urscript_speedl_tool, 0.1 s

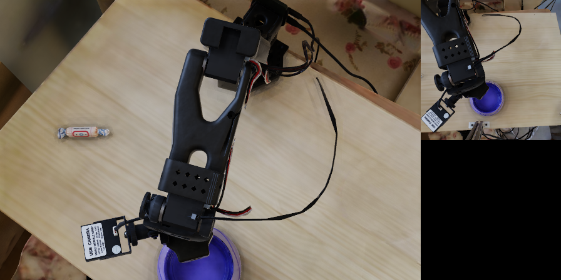R -26 550 54, 0 100 0, 23 0 -97, 29. Camera 593, 0 96 28, 100 0 0

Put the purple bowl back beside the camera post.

speedl(in_tool([0.022, -0.031, -0.064, -0.24, -0.13, 0.00]), a=5)
rq_move(122)
